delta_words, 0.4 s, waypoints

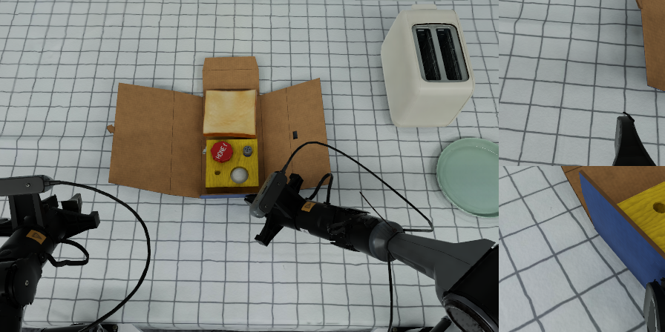R 3 788 264, -71 58 40, 49 0 87, 0. L -304 667 222, -5 72 70, 100 -1 8, 32. Camera 857, 0 92 39, 100 0 0

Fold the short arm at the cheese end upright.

R right 1 up 8 away 21 cw 1 tipleft 1 L right 0 tipaway 0 open 1
